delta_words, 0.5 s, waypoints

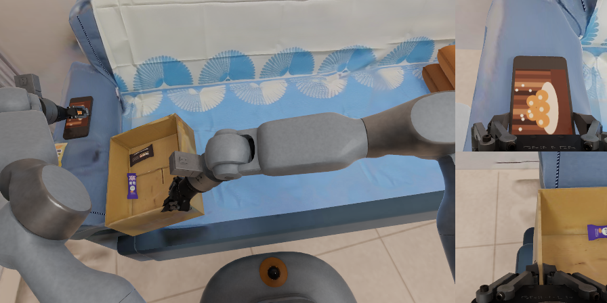R -175 674 194, -60 78 -17, -19 7 98, 5. L -512 685 523, -10 82 56, 98 -1 19, 76. Camera 843, 0 87 49, 100 0 0

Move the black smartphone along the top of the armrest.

R left 1 up 1 away 4 tipaway 1 close 5 L left 1 tipaway 0 open 16
